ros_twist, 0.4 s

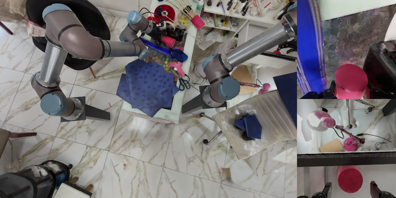R 305 -1078 -43, 0 1 -100, 34 94 1, 70. L 429 -198 40, -7 -68 -73, 85 -42 31, 52. Camera -165 -27 1014, 18 -1 -98, -9 -100 -1

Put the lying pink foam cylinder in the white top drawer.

right_twist: {linear: {x: 0.000, y: 0.000, z: 0.000}, angular: {x: 0.00, y: 0.00, z: 0.00}}
right_gripper: {position: 0.070}
left_twist: {linear: {x: 0.000, y: 0.002, z: 0.045}, angular: {x: 0.00, y: -0.02, z: 0.00}}
left_gripper: {position: 0.012}
